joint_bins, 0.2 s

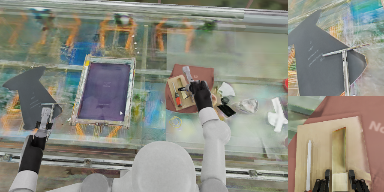R joints 80 13 -108 -20 96 45 10, 690 -211 19, 44 12 -89, 26 -96 0, 39. L joints -91 105 117 -90 -65 22 3, 356 686 83, 61 38 -69, 7 -90 -43, 31. Camera 23 53 1254, 43 1 -90, 6 -100 1

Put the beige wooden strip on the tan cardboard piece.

133 135 131 115 131 132 119 167 128 128 128 128 128 128 128 114
